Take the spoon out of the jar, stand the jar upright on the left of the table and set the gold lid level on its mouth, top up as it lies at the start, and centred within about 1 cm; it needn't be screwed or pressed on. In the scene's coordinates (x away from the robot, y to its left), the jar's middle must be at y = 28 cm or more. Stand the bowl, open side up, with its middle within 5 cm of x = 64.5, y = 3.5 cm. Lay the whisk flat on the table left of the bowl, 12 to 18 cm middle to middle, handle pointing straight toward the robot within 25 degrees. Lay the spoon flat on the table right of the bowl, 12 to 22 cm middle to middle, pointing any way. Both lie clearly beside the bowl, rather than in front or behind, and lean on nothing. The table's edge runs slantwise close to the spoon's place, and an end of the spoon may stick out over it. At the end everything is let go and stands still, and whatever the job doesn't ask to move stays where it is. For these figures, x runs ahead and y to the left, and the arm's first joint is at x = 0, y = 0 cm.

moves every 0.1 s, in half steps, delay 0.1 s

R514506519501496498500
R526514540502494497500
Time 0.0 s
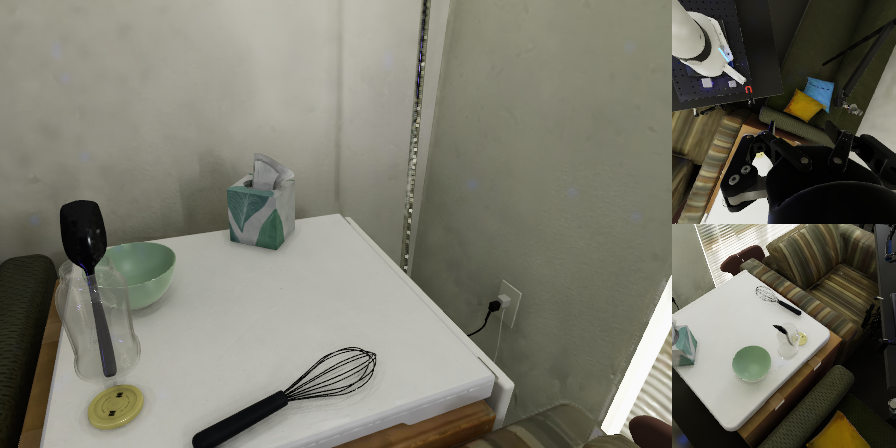C527 R368516314468595497429478567088e366436200

R557526576506484495495
R584534604510474492495
R608540626510466492491
R621544638510462492495
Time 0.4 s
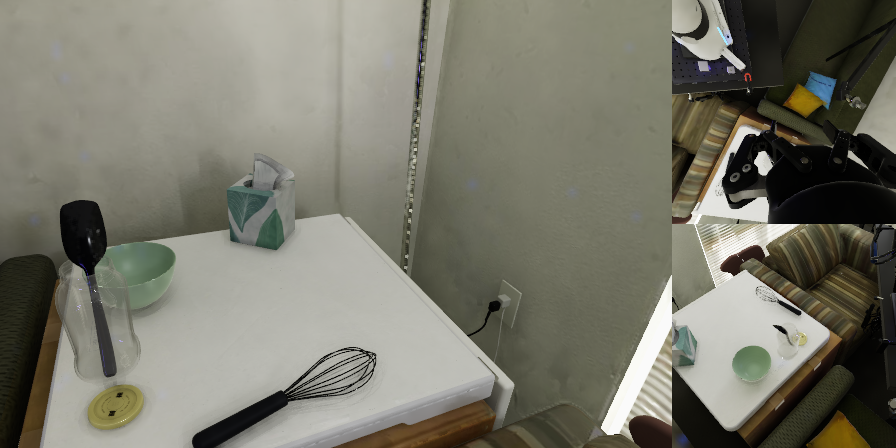C527 R374519322471596499424478561083e369433208

R628546645513458492492
R630546646513458492495
R627544646516456491492
R627542646517456493495
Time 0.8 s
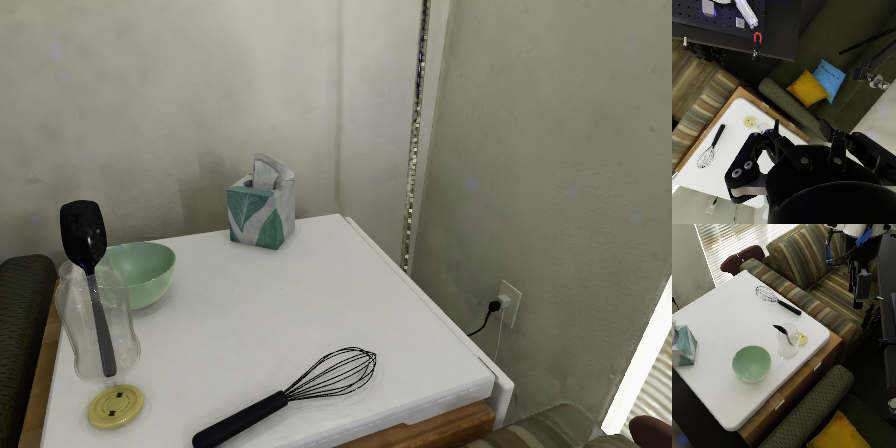C527 R392526341475597500413477543074e378429229

R626540645517454493492
R627540644519454494495
R626546645519454494492
R626550648519456496500
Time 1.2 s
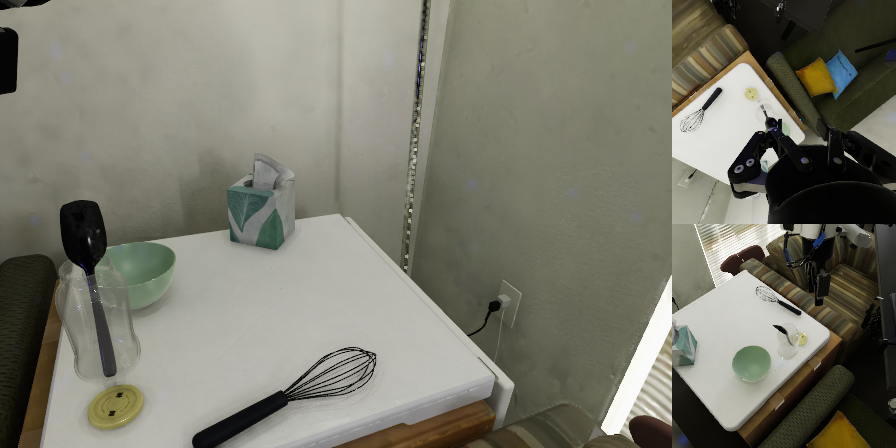C527 R406532358477597504406477524064e386431246

R622562648519456496492
R618570650519456496495
R609584648518458498492
R602594648518458498500
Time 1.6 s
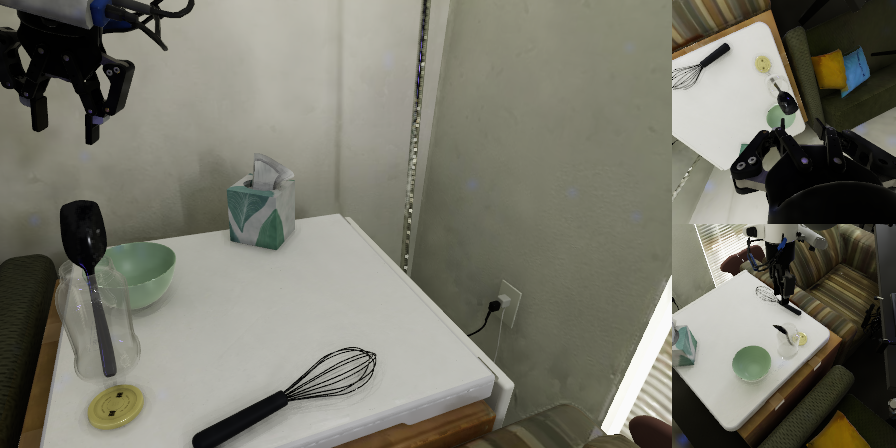C527 R424541379477597509403477498055e398440267

R590610645517462500494
R577620641519464501500
R560634631516468501495
R547644622516472501500
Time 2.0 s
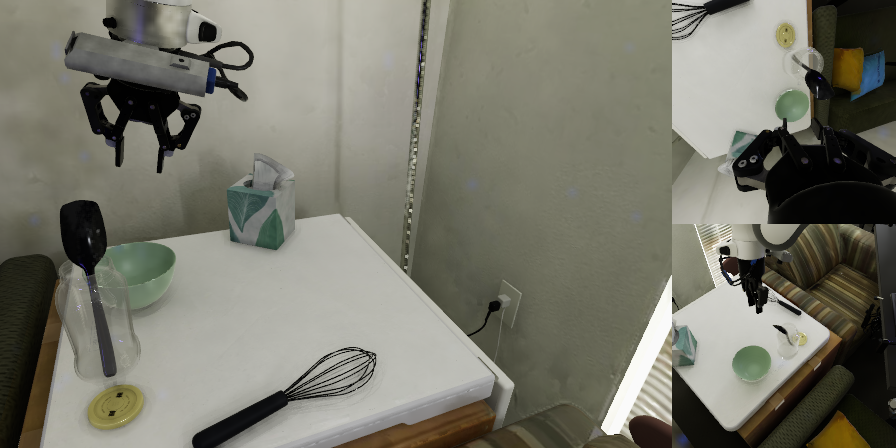C527 R435558396475596511405477478048e408456284

R530650608513478502500
R516654596512482501500
R505636577510488500500
R500618563508492498500
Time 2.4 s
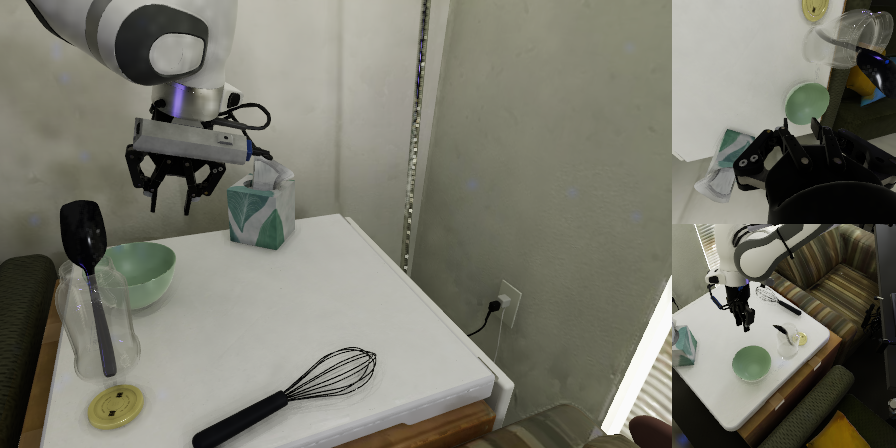C527 R437581409471595512408476468046e414476296

R498580545507494497500
R499550533508496496500
R499528519506496495500
R500520507505496496500
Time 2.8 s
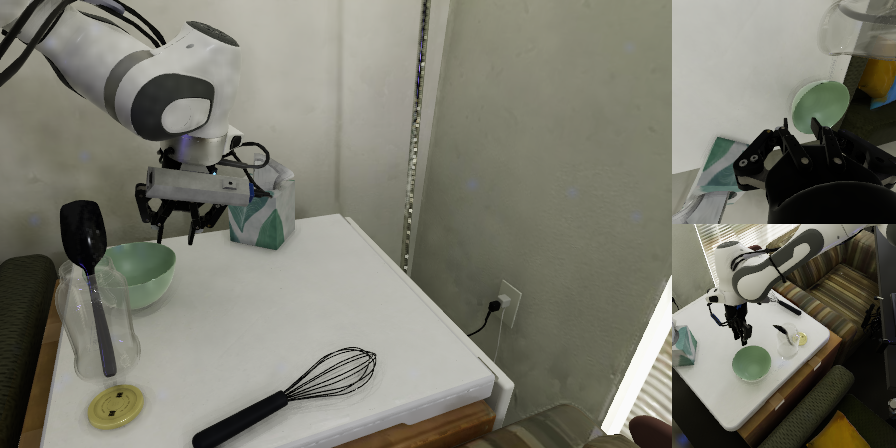C527 R436595413470594513409476466046e415488300

R502510504505496496500
R503506502503498495500
R503502502
hold
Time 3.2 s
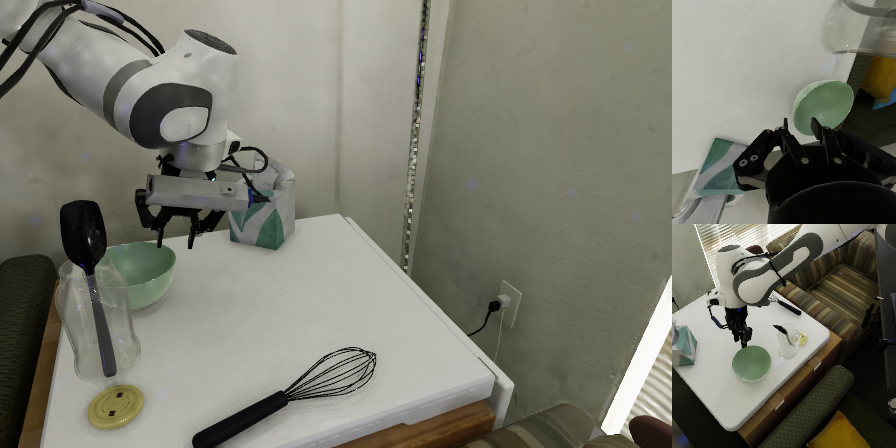C527 R435597414470594514409477465046e415489301

hold
hold
hold
hold
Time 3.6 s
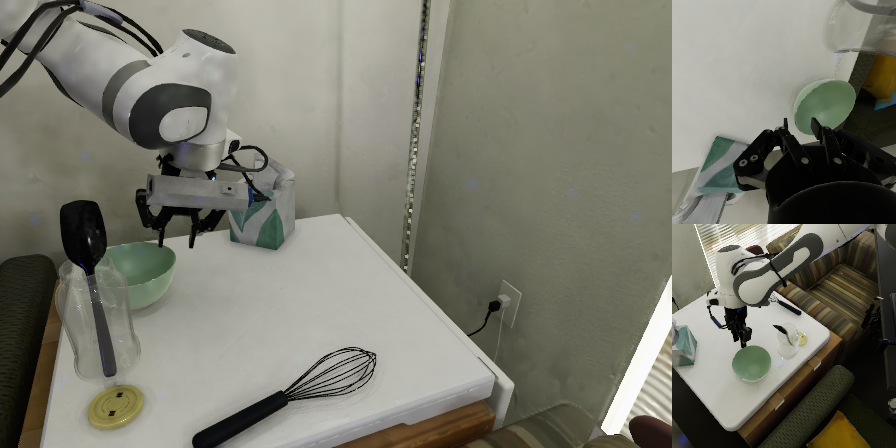C527 R436597414471595515409478465046e415489301

hold
R501498496
R499496497
R499494497
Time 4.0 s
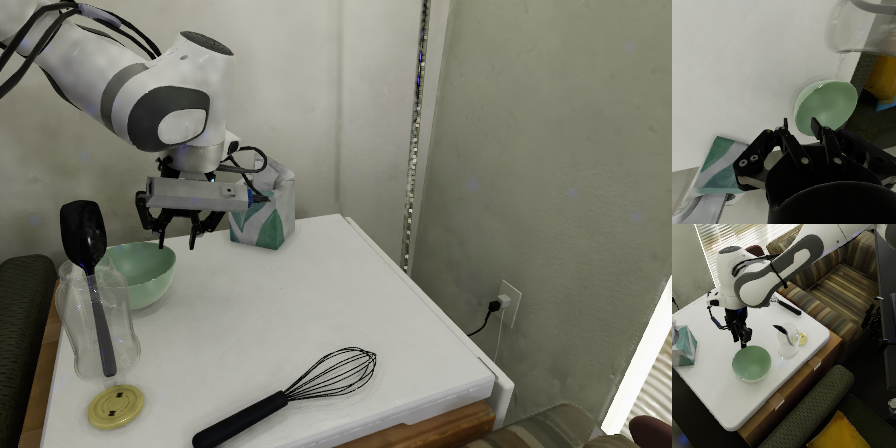C527 R436598414472595515409479464046e415489301

R499494497
R499494497
R499496497
hold
hold
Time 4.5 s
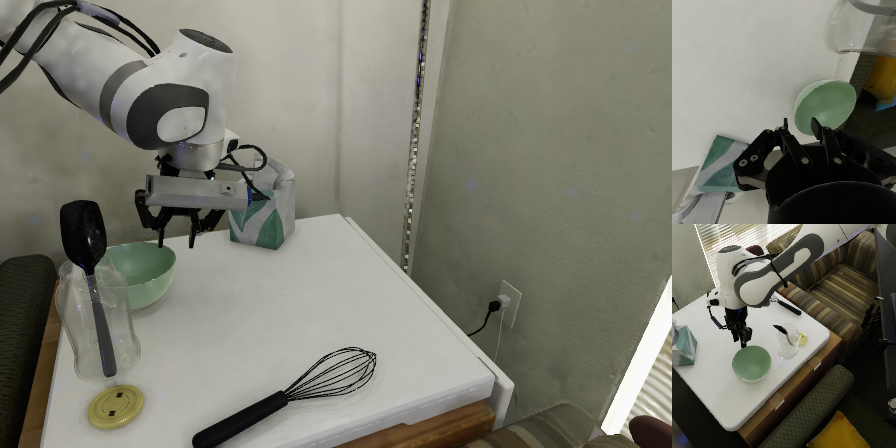C527 R435597414472595515409479464046e415489301

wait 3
R502524508
R500546517
R495562521
R490572525
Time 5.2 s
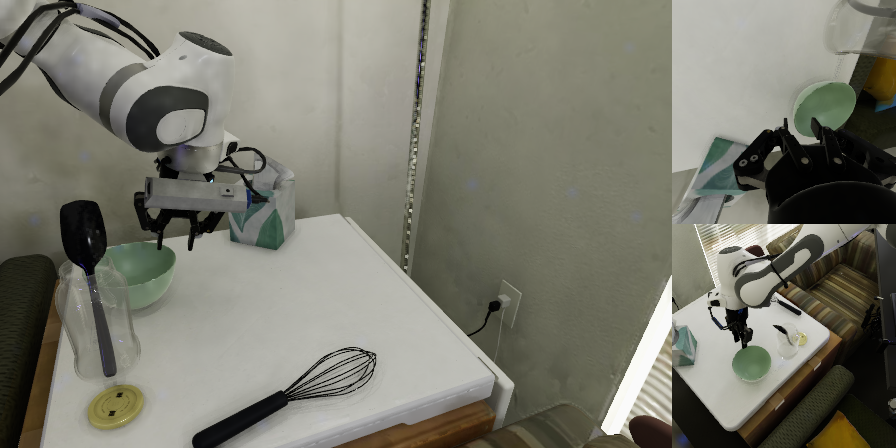C527 R435599414472595514409478464046e415490301

R488568524
R489560519
R496540519
R501524520
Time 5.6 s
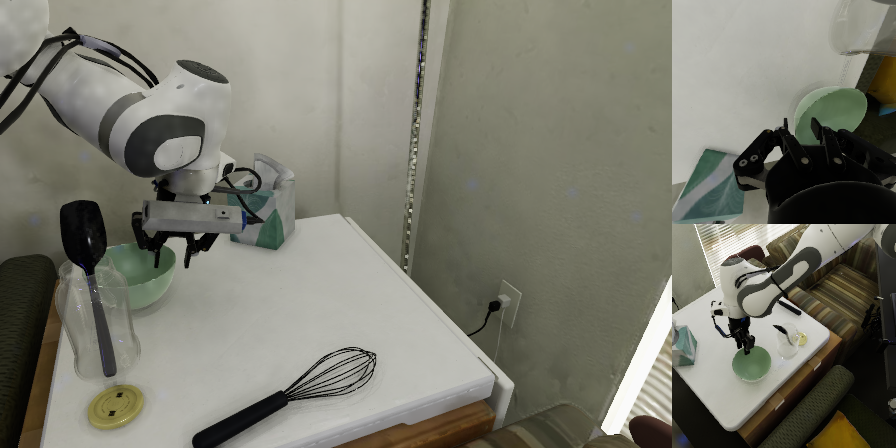C527 R433607413472595513409478464046e415494302

R504512519
R505508521
R504508519
R504508519
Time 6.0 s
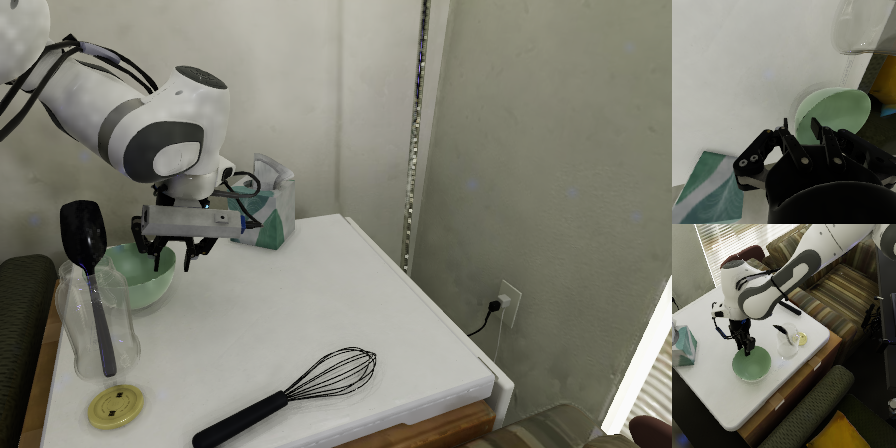C527 R433608413472595514409478464046e415495303

R503508517
R503504514
R502500508
R502498504
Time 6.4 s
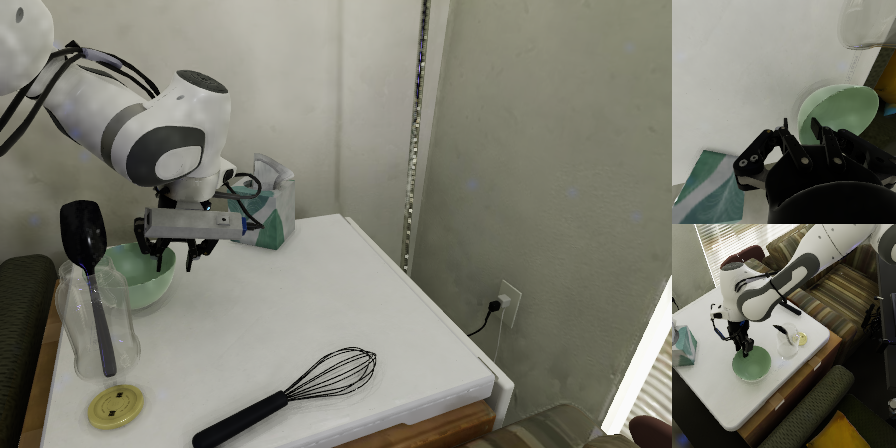C527 R433610415472595515409479464046e414498303

hold
R499496497
R499498494
R499498494
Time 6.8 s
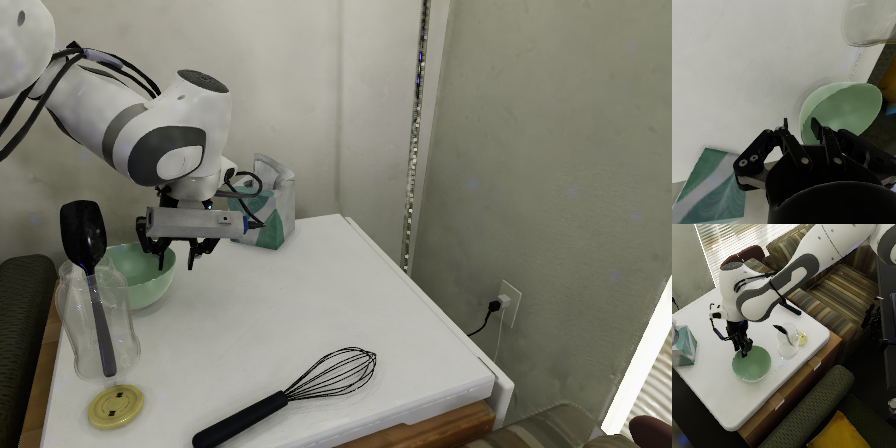C527 R433610416472595515409479464046e414499303

R499498494
R499498494
R499498494
R499498494
R499498494
R499500494
R499498494
R499498494
R499498494
R501498496
R501498496
R501498496499500502460
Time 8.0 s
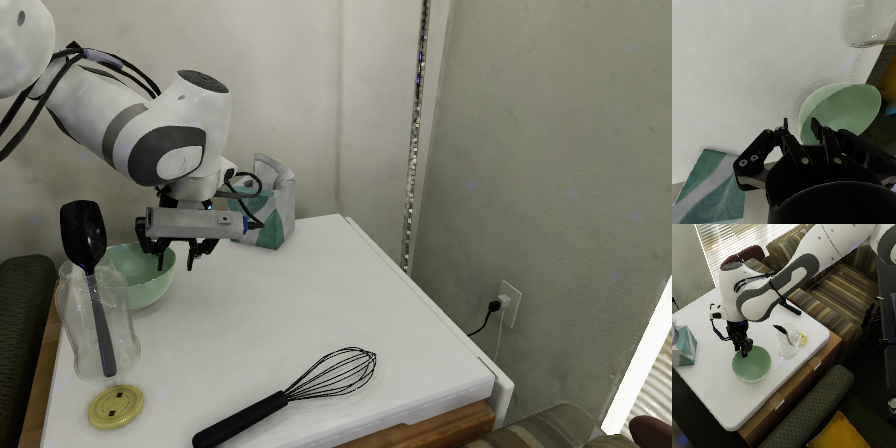C527 R433610416472595515409479464046e414499303

R501498496499500502460
R499498497500500500460
R501498498500500500467
R500498500500500500476
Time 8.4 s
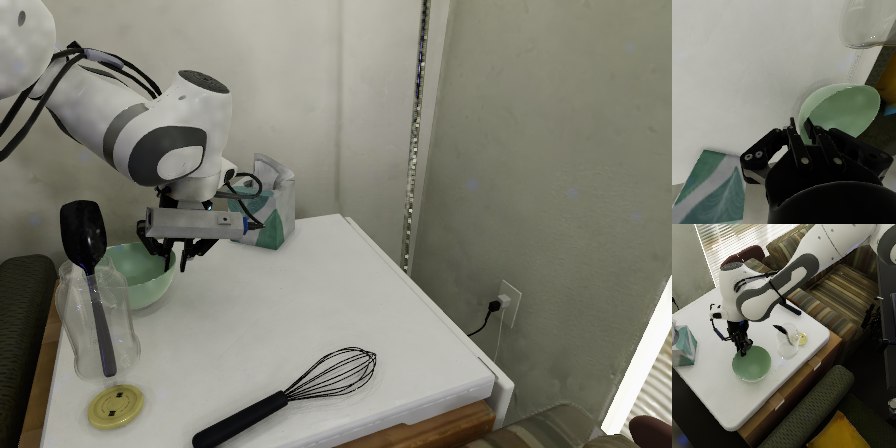C527 R433610416472595515409479464019e414499303

R500498500500500500486
R500498500500500500493
R500498500500500500493
R500498500500500500494
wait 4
R500474490
R500448483
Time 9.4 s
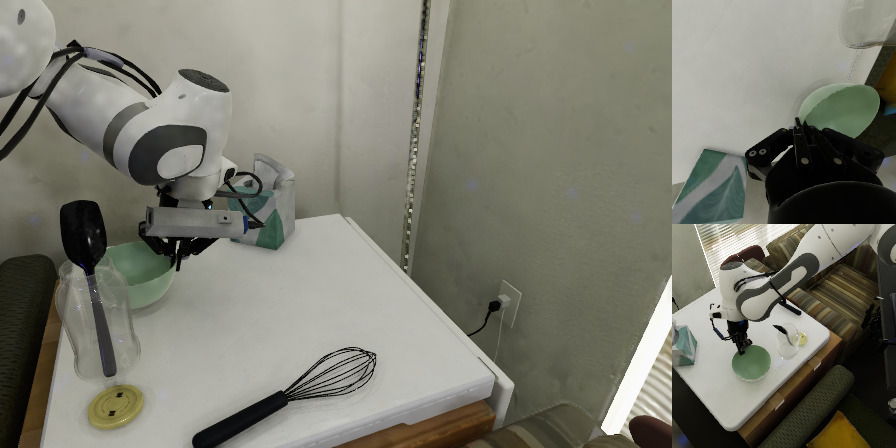C527 R433609416472595515409479464006e414498303

R524418475
R548396470
R589406459
R621426452
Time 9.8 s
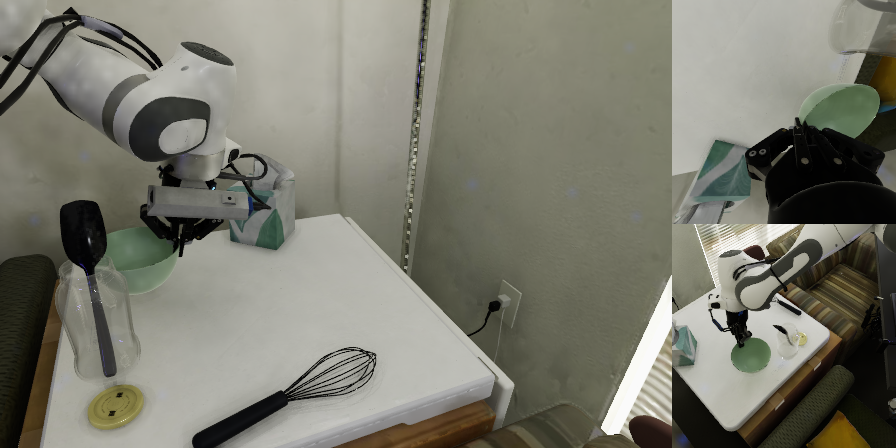C527 R437599414472595515409479465006e416491301

R642456445
R649480443
R640492431
R627494425504496501494
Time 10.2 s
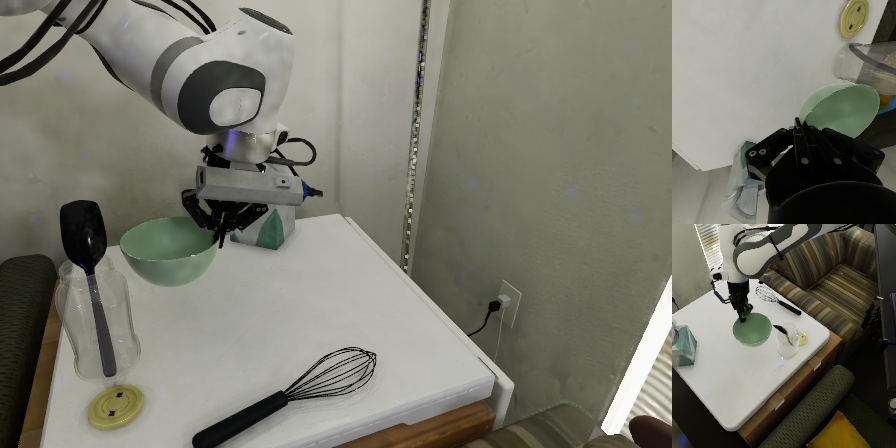C527 R459590403472595514408478466006e424485295

R600500419504496501494
R576506411504496501494
R546536427504494501494
R525562449504496501494
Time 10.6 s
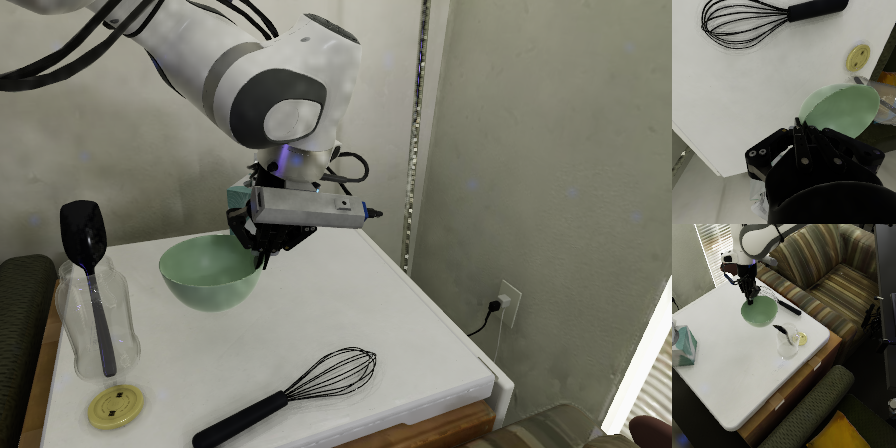C527 R476591389472595513409478466006e431484289

R509570480506496499494
R502570501508498498494
R500560517509498497494
R504554522509500497494
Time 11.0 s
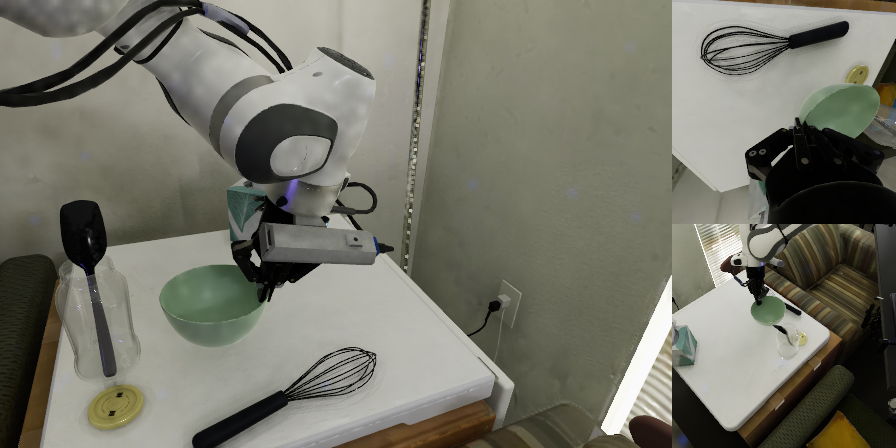C527 R478599381471595511409476465006e433483287

R502548521509500497494
R500546517509500497494
R501534520509498497494
R504524522509498497494
